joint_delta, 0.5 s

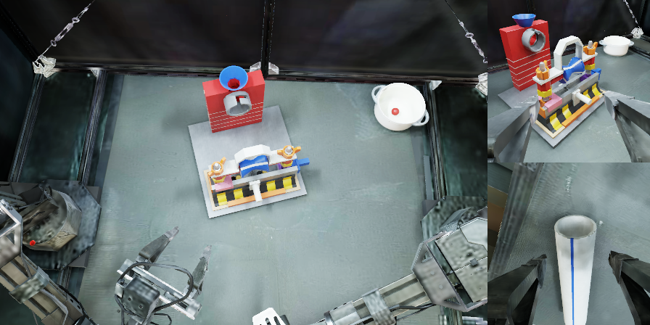R joints 27 33 -16 6 81 -2, -234 -68 66, -2 -19 -98, 88 46 -11, 56. L joints -46 14 27 74 101 -136, -57 126 210, 89 -46 -7, -46 -89 4, 59. Camera -180 24 943, 36 2 -93, 5 -100 0

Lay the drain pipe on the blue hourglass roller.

R510509542485459515501 L500500500500500500501
